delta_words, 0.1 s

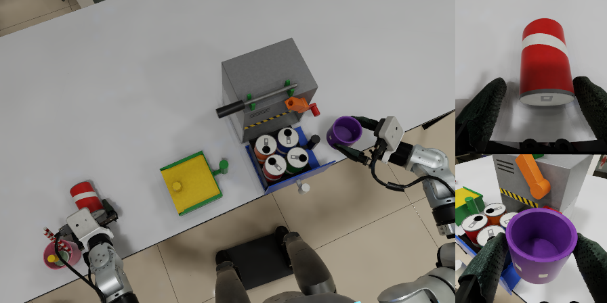R 264 703 259, -81 31 49, 52 0 85, 64. L -343 841 97, -50 56 65, 82 9 56, 70. Camera 869, 0 96 29, 100 0 0

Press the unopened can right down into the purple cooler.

R right 0 close 41 L right 3 down 2 away 5 cw 1 open 1
